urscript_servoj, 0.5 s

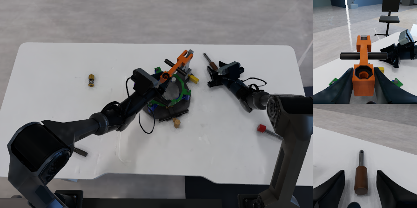R joints -1 134 -64 -34 -49 13, 528 -212 20, 83 43 -34, 46 -89 0, 44. L joints -38 107 -50 2 -39 -1, 396 -6 158, 75 -61 -26, -63 -78 0, 28. Camera 2 1 852, 40 2 -92, 2 -100 -1
servoj([-0.0100, 2.3471, -1.1101, -0.5955, -0.8580, 0.2211]) # right
rq_move(143) # right
servoj([-0.6695, 1.8716, -0.8760, 0.0279, -0.6733, -0.0092]) # left
rq_move(183) # left

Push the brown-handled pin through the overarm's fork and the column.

servoj([0.0003, 2.3719, -1.1511, -0.5899, -0.8426, 0.2447]) # right
rq_move(144) # right
rq_move(255) # left
